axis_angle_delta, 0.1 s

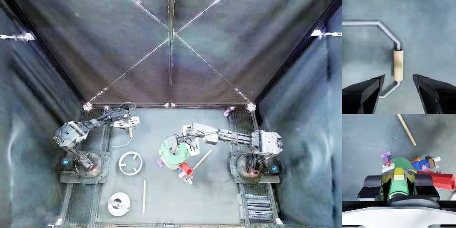R 58 -99 257, 0 0 -100, -98 -20 0, 18. L 230 265 61, -1 1 -100, 21 -98 -1, 42. Camera -248 10 1228, 45 -1 -89, 0 -100 1

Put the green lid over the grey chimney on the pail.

right position: 0.0 -0.2 -0.9; rotation: -0.50 0.05 0.86 0.5; gripper: 0.0
left gripper: 4.2
